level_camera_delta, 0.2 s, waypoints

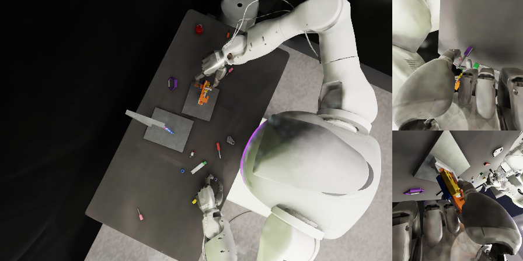R 47 980 313, -20 86 -47, 95 4 -32, 45, tips -57 -59 202, -54 -113 201, -29 -70 100, -9 -76 95, 8 -85 85. L 95 1055 -144, 38 78 50, -82 4 57, 26, tips -46 80 193, -44 113 193, -23 78 97, -4 79 90, 17 85 83. Camera 1089, 0 100 9, 100 0 0

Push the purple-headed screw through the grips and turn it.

R500500500500500500502t500500500i500500500 L501503501500500500502t500500500
